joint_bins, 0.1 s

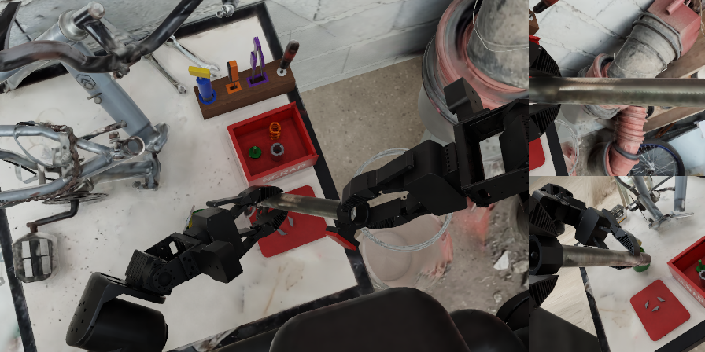R joints 43 -80 -53 -153 154 4 -58, 236 -108 332, 4 72 -69, -58 -55 -60, 40. L joints 5 43 -25 -134 -5 10 -42, 309 -20 180, 23 -90 -36, -88 -4 -47, 28. Camera 160 53 1041, 22 -8 -97, -33 -94 0

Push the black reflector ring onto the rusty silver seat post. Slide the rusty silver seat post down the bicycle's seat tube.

129 126 130 128 130 128 131 64 128 128 128 128 128 128 128 27
